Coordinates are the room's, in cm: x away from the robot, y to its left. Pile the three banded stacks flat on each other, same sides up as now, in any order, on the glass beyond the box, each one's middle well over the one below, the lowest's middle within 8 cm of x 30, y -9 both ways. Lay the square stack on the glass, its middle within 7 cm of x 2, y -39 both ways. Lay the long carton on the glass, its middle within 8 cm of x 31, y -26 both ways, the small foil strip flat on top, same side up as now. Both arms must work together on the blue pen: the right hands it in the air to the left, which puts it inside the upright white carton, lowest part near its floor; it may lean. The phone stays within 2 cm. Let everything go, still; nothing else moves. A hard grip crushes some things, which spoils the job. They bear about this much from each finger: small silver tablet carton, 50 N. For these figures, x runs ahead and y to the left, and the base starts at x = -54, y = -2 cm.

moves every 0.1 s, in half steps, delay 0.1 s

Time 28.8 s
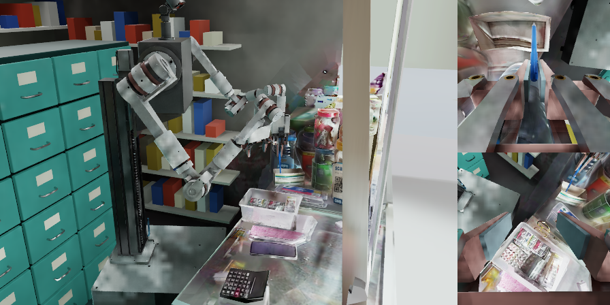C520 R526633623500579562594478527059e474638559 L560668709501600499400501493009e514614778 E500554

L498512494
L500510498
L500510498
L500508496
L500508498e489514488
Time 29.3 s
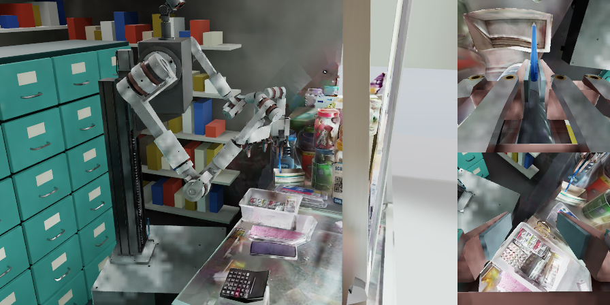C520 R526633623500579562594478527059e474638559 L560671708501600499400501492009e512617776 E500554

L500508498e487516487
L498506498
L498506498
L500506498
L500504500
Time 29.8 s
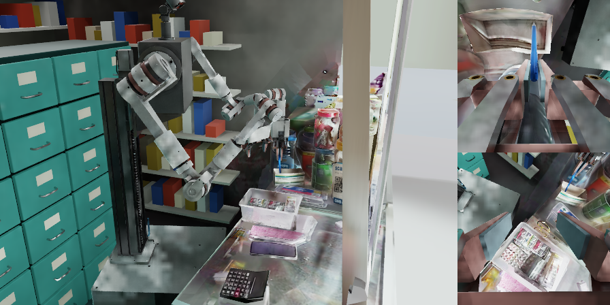C520 R526633623500579562594478527059e474638559 L560672708501600499400501493009e510619775 E500554

L500504500
L500504500
L500504500e492510490
L500504500e490512490
L498506498
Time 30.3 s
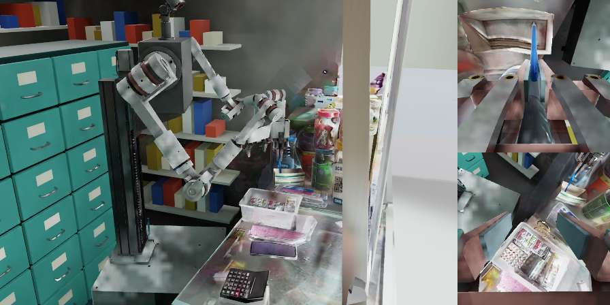C520 R526633623500579562594478527059e474638559 L560673708501600499400501493009e509620774 E500554

L500506498
L500506500
L500504500
hold
hold
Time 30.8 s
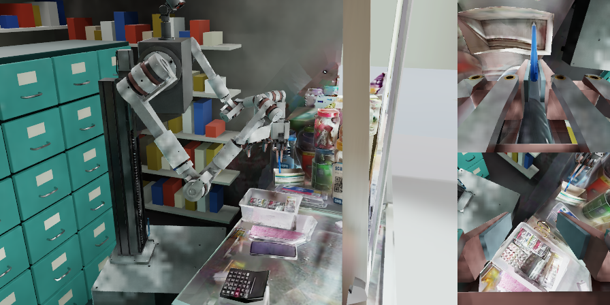C520 R526633623500579562594478527059e474638559 L560675708501600499400501493009e508621773 E500554

L500502500500500500520
L500500500500500500520
L500500500500500500515
hold
hold
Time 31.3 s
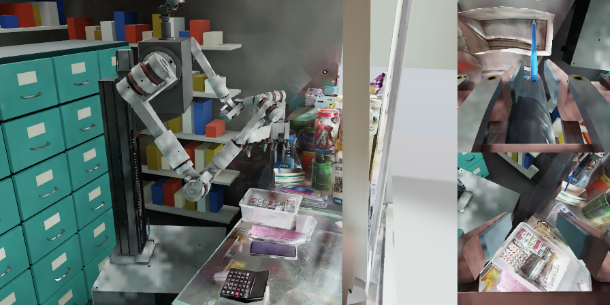C520 R526633623500579562594478527059e474638559 L560675708501600499400501493027e509621773 E500554

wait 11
L500486500
L500470500
L500440500
L502414498
L504398498
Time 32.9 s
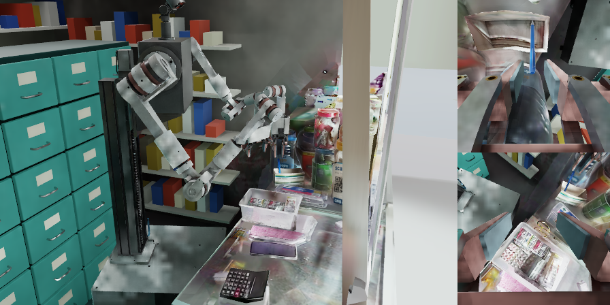C520 R526633623500579562594478527059e474638559 L559666708500600499400500493027e511619772 E500554

L504394498
L504438498
L504482496
hold
hold
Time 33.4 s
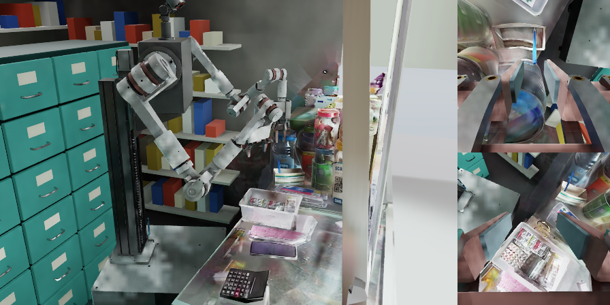C520 R526633623500579562594478527059e475638559 L560649708501600499400501493027e516613769 E500554

R508510498496504504500e504498498
R528538495485514513500e516492497
R549574486469526521500e530484495
R565602471457534526500e542476490
R572614449447540524500e550472488
R573612427441544521500e550468488
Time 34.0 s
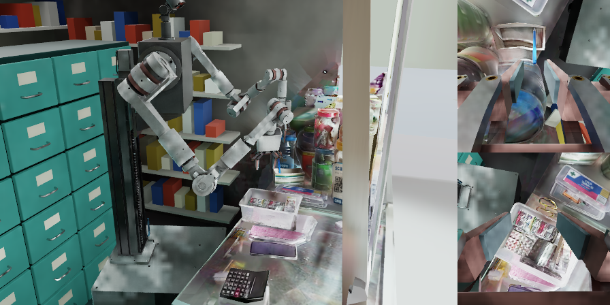C520 R537651618497592539600500508059e480635558 L560650708501600499400501492027e516613769 E500554

R566596415443540515500e546468490
R551570420454532506500e536474490
R532540447470520501500e520484491
R511514478488506501500e510494498
R502502496
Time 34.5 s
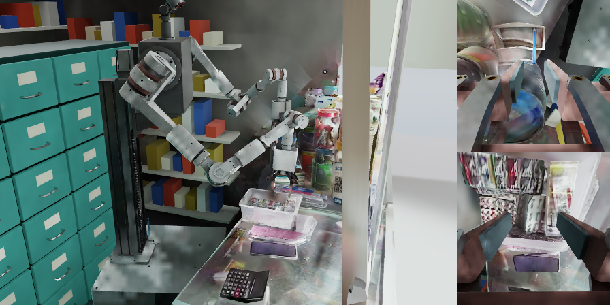C520 R550671600494600502597506477059e490629555 L560650708501600499400501492027e516613769 E500554

hold
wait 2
R502506502
R504512502
R504514502
R502514502
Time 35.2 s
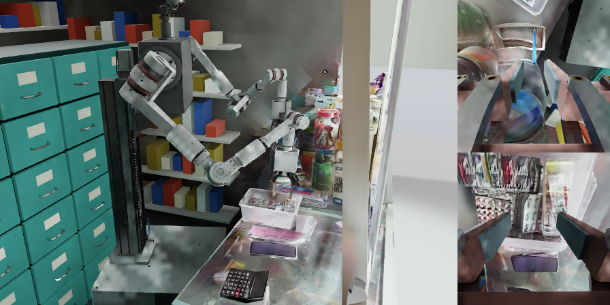C520 R551672600495600501597505477059e490628555 L560650708501600499400501492027e516613769 E500554

R502510502
R502508500
R502508502
R502510502
R502508502
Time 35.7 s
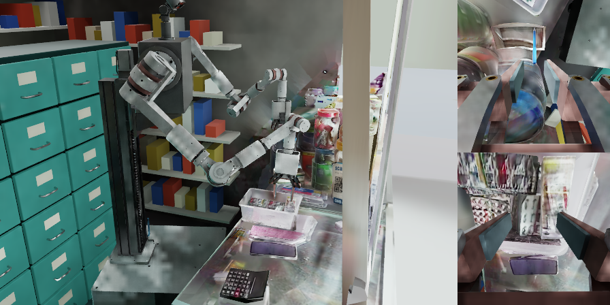C520 R552674600495600501597505476059e489629555 L560650708501600499400501492027e516613769 E500554

R500508500
R500508500
R502506500
R502506502
R500504502
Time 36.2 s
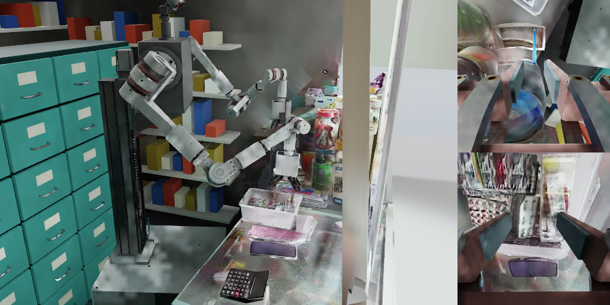C520 R552676600495600501597505476059e489629556 L560650708501600499400501492027e516613769 E500554

R500504500
R500504500
R500504500
R500506500
R500506500
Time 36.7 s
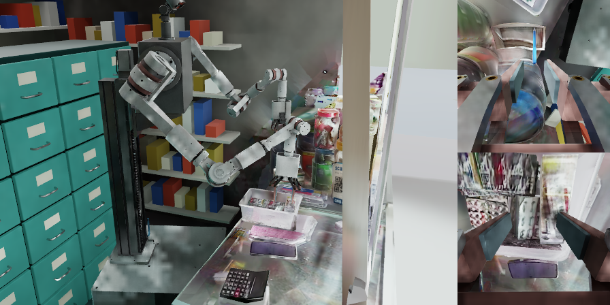C520 R552677601495600501597505477059e489629556 L560650708501600499400501492027e516613769 E500554

hold
R500504500
R500506500
R500506500
R500504500
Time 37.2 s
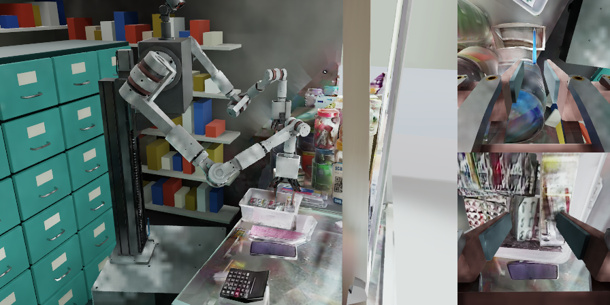C520 R552678601495600501597505476059e488630556 L560650708501600499400501492027e516613769 E500554

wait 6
R498502500
hold
hold
hold
R500502500
hold
R498500500
R496500500
R496500500
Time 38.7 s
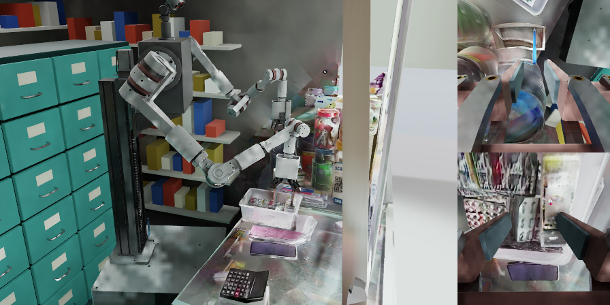C520 R552679601495600501597505477059e488630556 L560650708501600499400501492027e516613769 E500554

R496500500
R496500502
R496500502
R496502500
R494502500
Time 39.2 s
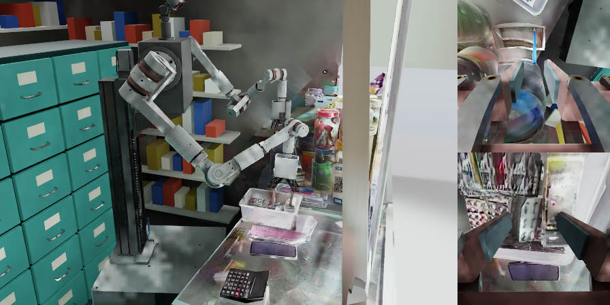C520 R551679601495600501597505477059e487630556 L560650708501600499400501492027e516613769 E500554

R494500500
R496500500
hold
R498502500
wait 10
R500492500
R500484500
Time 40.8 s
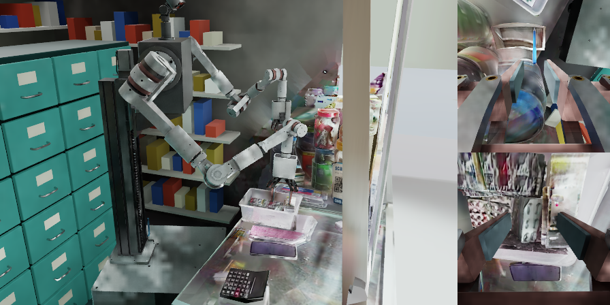C520 R550679601495600501597505477059e487631556 L560650708501600499400501492027e516613769 E500554

R510486508
R517492513
R517492515
R515494513
R515494511
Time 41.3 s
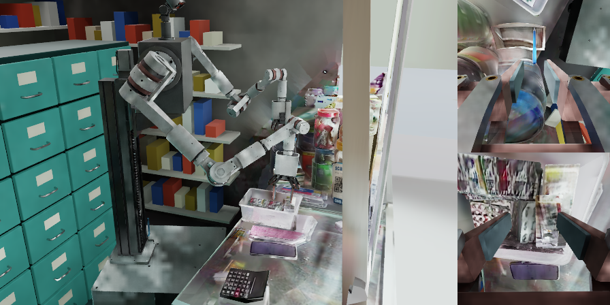C520 R552677603494600501597506477059e489629558 L560650708501600499400501492027e516613769 E500554

R512494509
R512496509
R508498506
R506498506
R506498508
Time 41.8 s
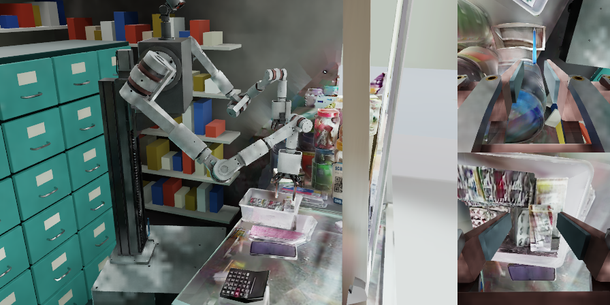C520 R554676605494600501597506477059e492628560 L560650708501600499400501492027e516613769 E500554

R506498510
R506498508
R506498506
R506498506
R506498506
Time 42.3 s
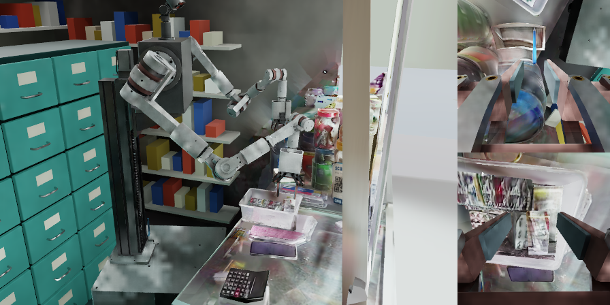C520 R556675607494600501597506477059e493627561 L560650708501600499400501492027e516613769 E500554

R506498504
R504498504
R504500504
R504500504
R504498504
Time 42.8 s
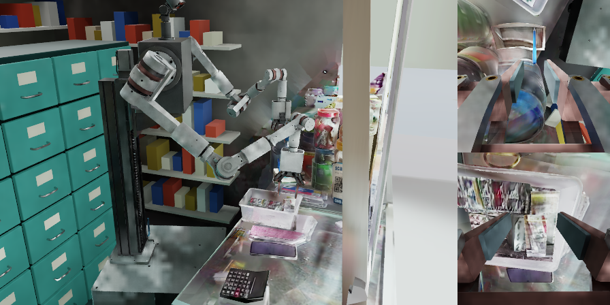C520 R557675608494600501597506477059e494626563 L560650708501600499400501492027e516613769 E500554

R504498504
R504498504
R504500504
R504500504
R502498504
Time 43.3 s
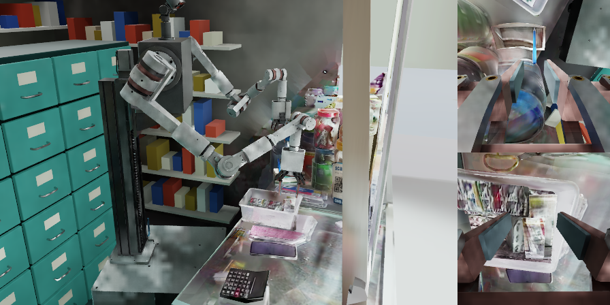C520 R558675609494600501597506477059e495626563 L560650708501600499400501492027e516613769 E500554

R502498504
R504500504
hold
hold
hold
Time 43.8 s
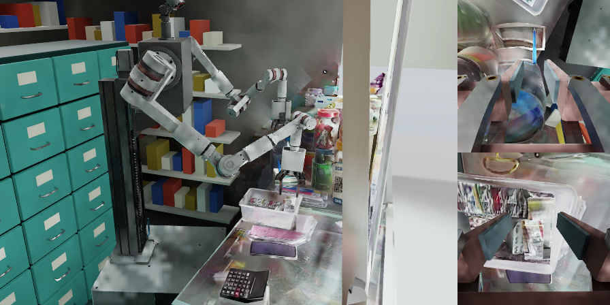C520 R559675610494600501597506477059e496625564 L560650708501600499400501492027e516613769 E500554

hold
R502504502
R502506506
R502506508
R502506508
R502506506
R502506504
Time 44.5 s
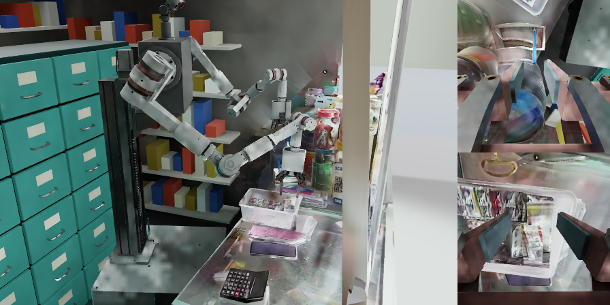C520 R559676612494600501597506477059e496625565 L560650708501600499400501492027e516613769 E500554

R502506502
R500506502
R500506500
R500506500
R498506500
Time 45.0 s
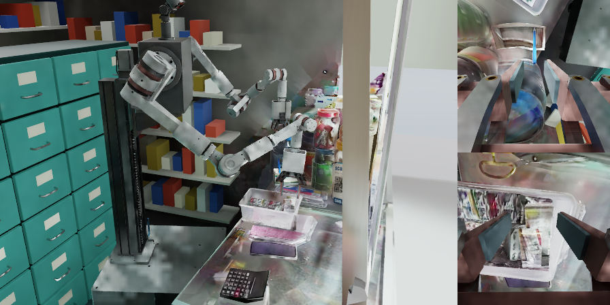C520 R560677612495600501597505477059e496625566 L560650708501600499400501492027e516613769 E500554

R498506500
R500504500
R500504500
R500504500
R500506500
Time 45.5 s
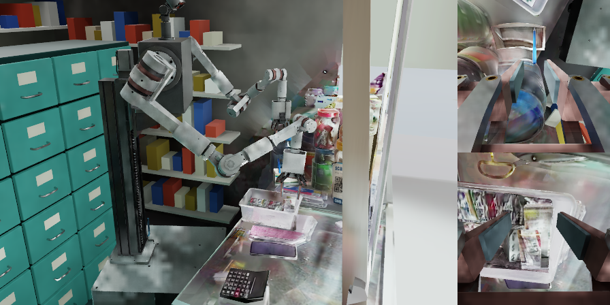C520 R560678612495600501597505477059e496626566 L560650708501600499400501492027e516613769 E500554

R500506500
R500506500
R500504500
R500504500
hold
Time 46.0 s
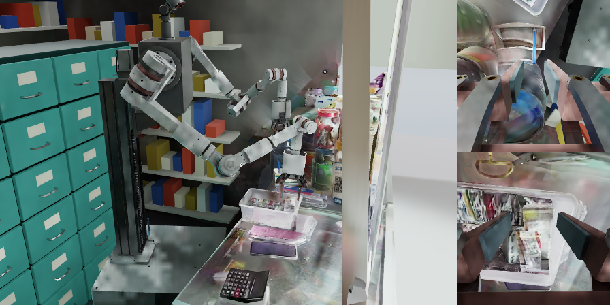C520 R560679612495600501597505476059e495626566 L560650708501600499400501492027e516613769 E500554

hold
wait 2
R500506500500500500495
R502510500500500502495
R504510500500500502491
R506506500500500500491
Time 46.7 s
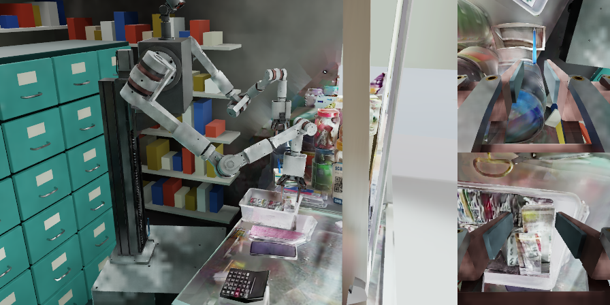C520 R560681612494600501597506476054e495626566 L560650708501600499400501492027e516613769 E500554

R506502498500500500491
R506500498500500500491
R504498498500500500491
R502498500500500500491
R500500502500500500491
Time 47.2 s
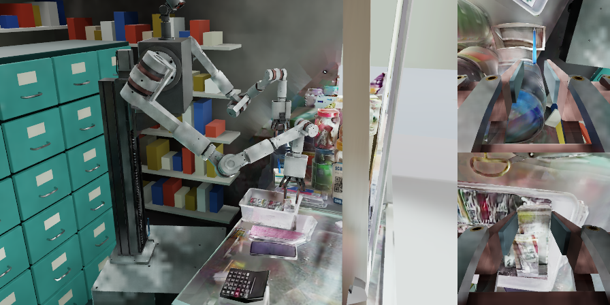C520 R561682612494600501597506476039e496626566 L560650708501600499400501492027e516613769 E500554

R500502500500500500491
R500500500500500500491
R500500500500500500491
R500500500500500500495
R500500500500500500495
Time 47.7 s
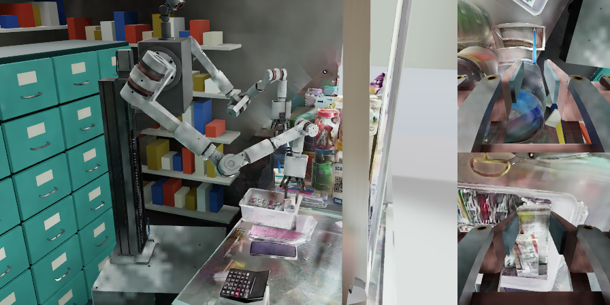C520 R561682612494600501597506476036e496626566 L560650708501600499400501492027e516613769 E500554

R500492500500500500495
R500484500500500500505
R502462500
R500442500
R506418496
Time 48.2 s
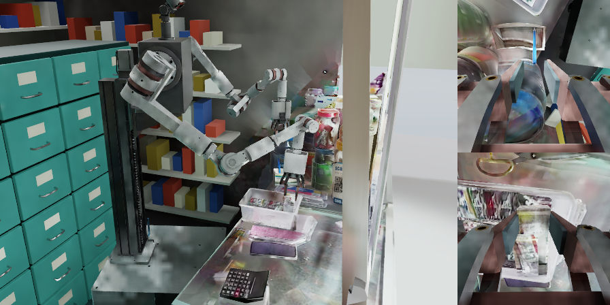C520 R561677612493600501597507477036e498624566 L560650708501600499400501492027e516613769 E500554

R508404490
R513402483
R515404479
R509444488
R506484496e502498506
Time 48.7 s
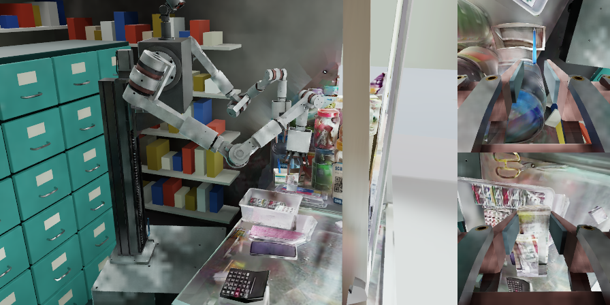C520 R563653609494600501597506477036e505616566 L560650708501600499400501492027e516613769 E500554

Re496506508
hold
hold
hold
R509510488500502500500e498502492
R534540448502512500500e493504468
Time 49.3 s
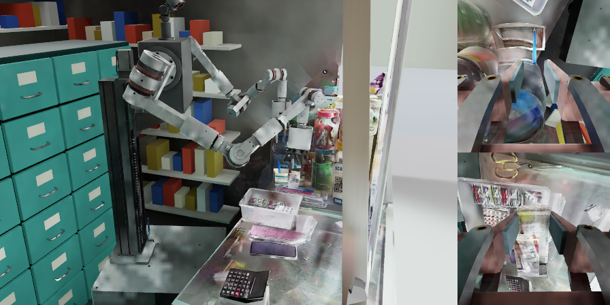C520 R564652608494600501597506477036e505615564 L560650708501600499400501492027e516613769 E500554

R558578395502526500500e483508439
R567608341500536500500e474508417
R564622301498540498500e468506405
R545622278496542496500e462504403
R523610281494538496500e460500414
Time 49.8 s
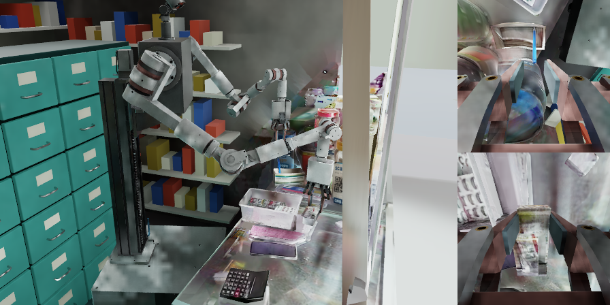C520 R580676572498600503587503451036e501616549 L560650708501600499400501492027e516613770 E500554

R506584314494530498500e467498431
R495550380496520500500e480498459
R496520452498508500500e489500482
R500504492
hold
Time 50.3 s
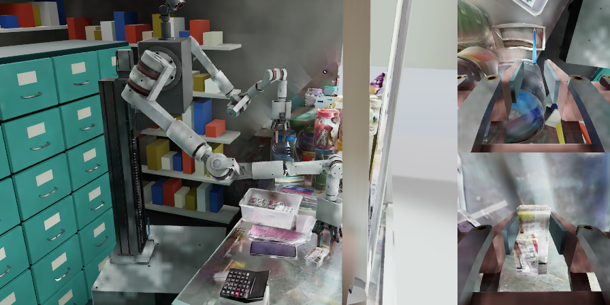C520 R581692539499600500576500435036e494616535 L560650707501600499400501493027e517613769 E500554

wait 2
R500512502
R500524504
R500520504
R498514502
R500512500
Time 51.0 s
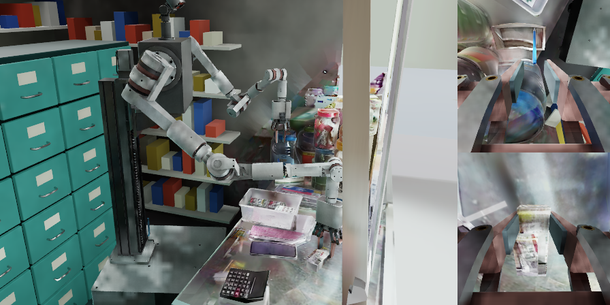C520 R582695540500600500576500435036e494617536 L560650707501600499400501492027e517613769 E500554

R500512500
R500510500
R500504500
hold
R500500500502500498535
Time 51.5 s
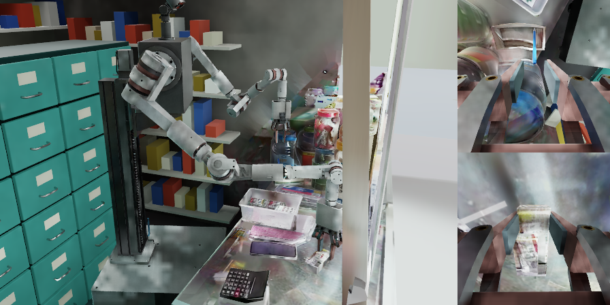C520 R582697540500600500576500435036e494617537 L560650707501600499400501492027e517613769 E500554

R498500500502500498535
R498502500500500500525
R500500500500500500507
hold
hold
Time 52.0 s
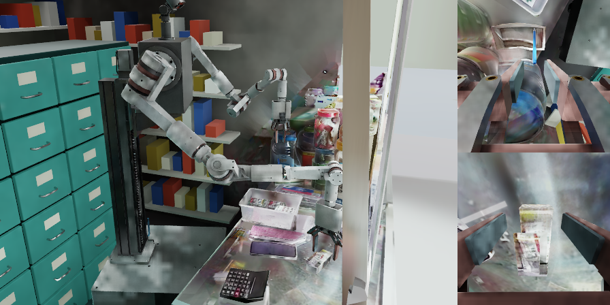C520 R581697540500600500576500435069e494617536 L560650708501600499400501492027e517613769 E500554

hold
R494502490
R485502481
R481502477
R487502487
R487502487
R485502481
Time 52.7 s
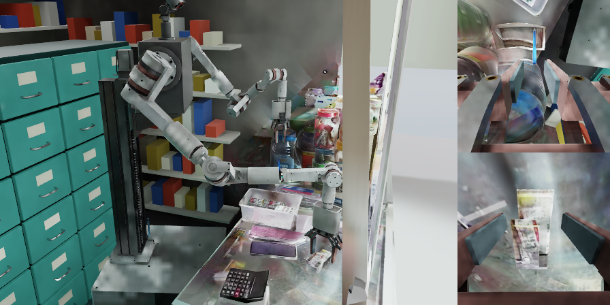C520 R578697536500600500576500435069e491618534 L560650708501600499400501492027e516613769 E500554

R481502477
R481502479
R485502483
R491500482
R495500480
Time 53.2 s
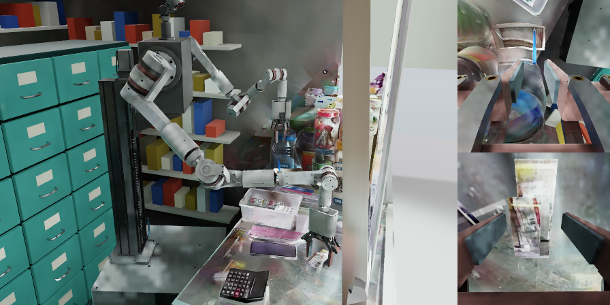C520 R574698531500600500576500435069e487619530 L560650708501600499400501492027e516613769 E500554

R503500482
R511500487
R512500489
R512498491
R506500496
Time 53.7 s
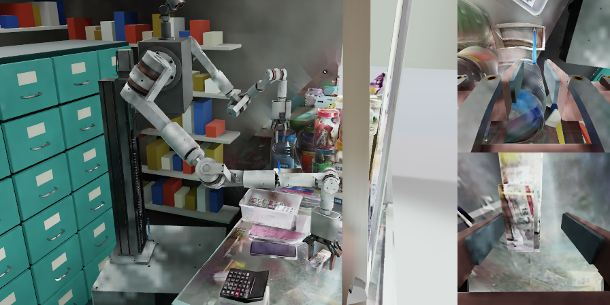C520 R575698527500600501576500435069e488618529 L560650708501600499400501492027e516613769 E500554

hold
R494498504
R488496511
R490480510
R488470507
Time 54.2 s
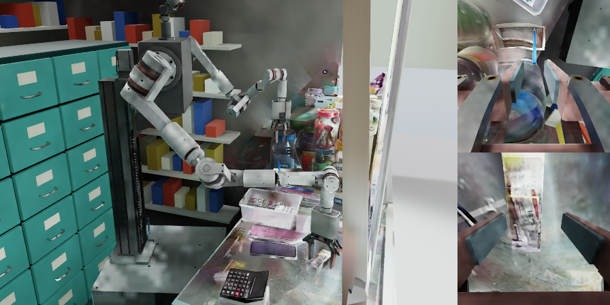C520 R575697529500600500577500436069e488618529 L560650708501600499400501492027e516613769 E500554

R496438506
R500414506e510488496
R504402510500500500509e516484497
R505398514500500500509
R506398506500500498507
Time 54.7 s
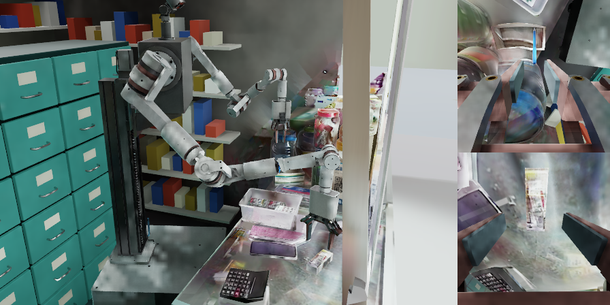C520 R573678531498600500577501436073e489616527 L560650708501600499400501492027e516613769 E500554

R506404500
R504446500
R504484500
hold
hold
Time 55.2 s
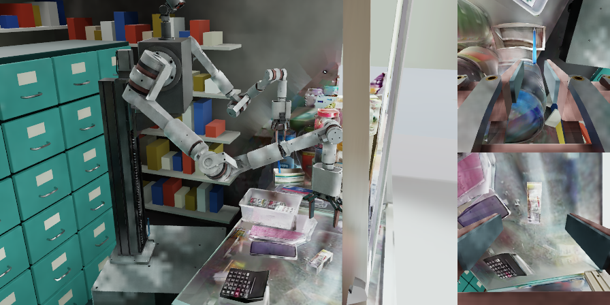C520 R575662532500600501577500436077e493611526 L560650708501600499400501492027e516613769 E500554

R498502504e500502502
R497506514498504500500e498508508
R493512530498510500500e499514516
R490516546500514502500e499520524
R487520559498516502500e497526532
R483522573498520500500e496532540
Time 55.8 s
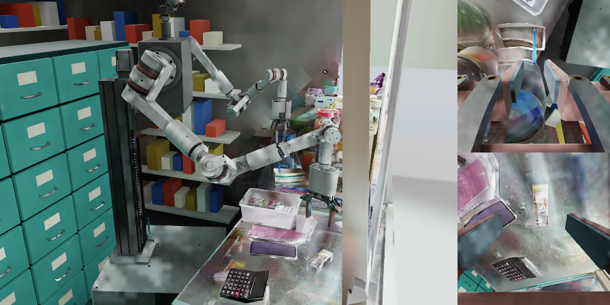C520 R573664537499600499572500430077e492613529 L560650708501600499400501492027e516613769 E500554

R478526583498522500500e490536546
R474528591498526500500e488538553
R468526597500528500500e486540557
R462524602502530500500e481542561
R458522604502534498500e477542565
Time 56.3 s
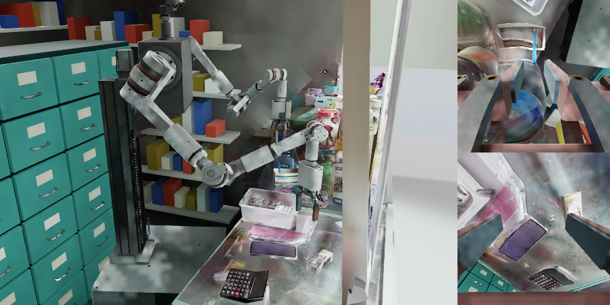C520 R566671561499600498550499413077e489624543 L560650708501600499400501492027e516613769 E500554

R457520606502536498500e475542567
R452516604502538498500e473538567
R450510602504538498500e469536567
R448506598506538498500e465534568
R448502592508538500500e463530566
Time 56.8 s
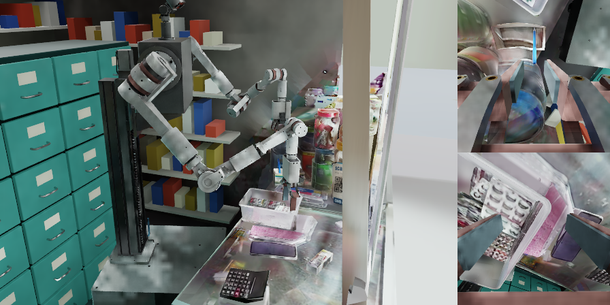C520 R554675587501600500515499401077e482634560 L560650708501600499400501492027e516613769 E500554

R450500586508538500500e465526564
R451496578506536500500e465524560
R455494568506534500500e464520554
R461494560508530500500e466516548
R464494550506526500500e472512539
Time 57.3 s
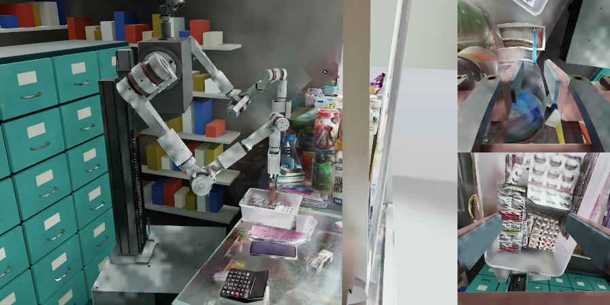C520 R542674607502600505480505402077e473640575 L560650708501600499400501492027e516613769 E500554

R470494537504522500500e477510533
R479494527504516502500e483506525
R489498517504508502500e491502514
R496500506e496502504
hold
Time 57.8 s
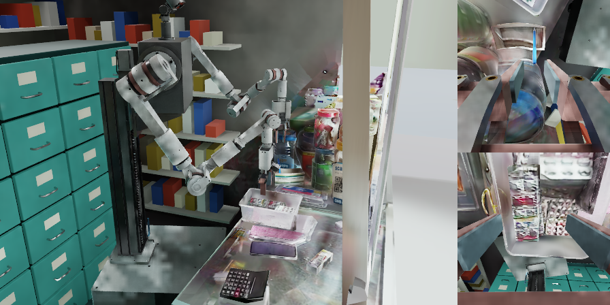C520 R536672615502600508466509406077e468642581 L560650708501600499400501492027e516613769 E500554

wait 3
R500512500
R500524500502500498500
R498528498
R496522498
R496520498502502500500
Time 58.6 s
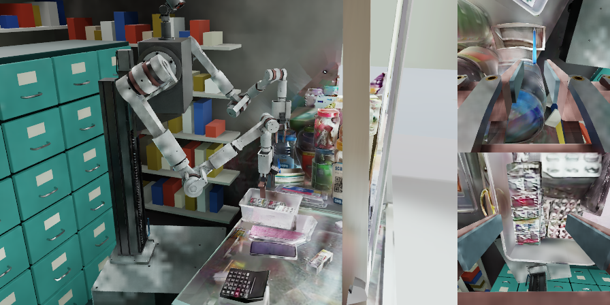C520 R536676615504599510466510407077e465643581 L560650708501600499400501492027e516613769 E500554

R498526498
R498530498502500500500
R498528500
R498526498502500500500
R498526500
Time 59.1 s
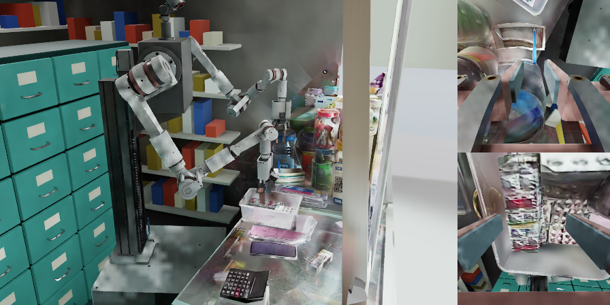C520 R536683615504599511465512407077e461645580 L560650708501600499400501492027e516613769 E500554

R498528500
R498528500502500500500
R498530498
R498522498
R498514498
